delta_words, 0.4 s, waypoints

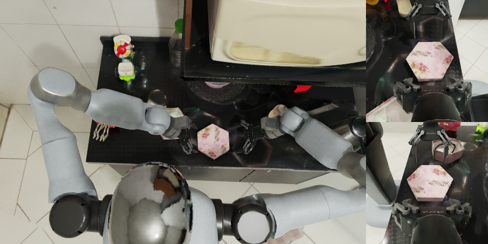R 216 1184 342, -66 75 -2, -2 0 100, 101. L 73 1184 341, 55 84 -1, -1 0 -100, 101. Camera 1217, 1 94 34, 100 -1 0

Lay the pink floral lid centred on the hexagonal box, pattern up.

R left 10 down 12 away 1 tipaway 0 open 1 L right 7 down 13 away 2 tipaway 0 open 1
